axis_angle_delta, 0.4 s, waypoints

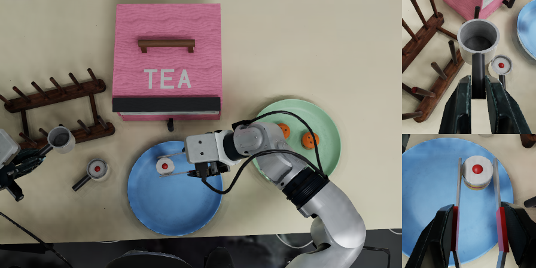R 275 -25 89, -8 71 -70, 98 20 8, 43. L 264 247 139, 48 -54 -69, -69 -72 7, 12. Camera 93 -53 930, 27 1 -96, 4 -100 0

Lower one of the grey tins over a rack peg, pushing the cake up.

right position: 0.8 -0.4 -3.9; rotation: -0.53 -0.55 0.65 4.4; gripper: 3.8
left position: -4.7 4.9 -6.7; rotation: 0.02 -0.42 0.91 12.3; gripper: 0.0
